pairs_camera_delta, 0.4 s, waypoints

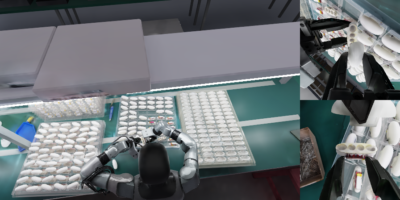R -26 262 1035, -58 62 53, -34 -78 52, 32. L -76 253 985, 42 4 91, -77 54 34, 22. Camera 1079, -3 -57 -82

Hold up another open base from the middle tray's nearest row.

R: position x=-18 y=-6 z=-17 rotation rx=-0.5 ry=-0.2 rz=+0.7 grip=-11 | L: position x=+0 y=+0 z=+0 rotation rx=-0.1 ry=+0.0 rz=+0.0 grip=-6
